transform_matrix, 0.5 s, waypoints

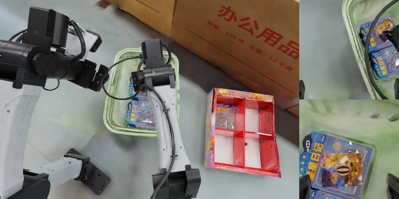R 401 179 150, 30 30 -91, 71 -70 1, 85. L 265 295 297, 45 7 -89, 18 -98 2, 98. Camera 148 2 783, 28 20 -94, 58 -81 0
right matrix: 0.632 0.714 0.300 0.401 0.649 -0.700 0.297 0.179 0.422 0.007 -0.906 0.150; gripper: 0.085
left matrix: 0.877 0.178 0.446 0.265 0.166 -0.984 0.067 0.295 0.451 0.016 -0.892 0.297; gripper: 0.098

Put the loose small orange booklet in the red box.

right matrix: 0.629 0.724 0.284 0.398 0.661 -0.690 0.296 0.182 0.410 0.002 -0.912 0.147
left matrix: 0.877 0.178 0.446 0.265 0.165 -0.984 0.066 0.295 0.451 0.016 -0.892 0.297
